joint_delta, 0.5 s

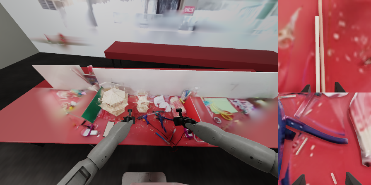R joints -24 -58 62 101 -83 -23 -35, 532 -277 141, 56 7 -83, 12 -99 0, 38. L joints 11 24 -38 -82 60 39 -38, 575 146 52, 50 -1 -87, -1 -100 1, 22. Torso joints -133. Base. Camera 158 61 904, 68 0 -73, 0 -100 0

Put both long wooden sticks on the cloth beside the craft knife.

R500500500500500500500501 L512496500534496486506510
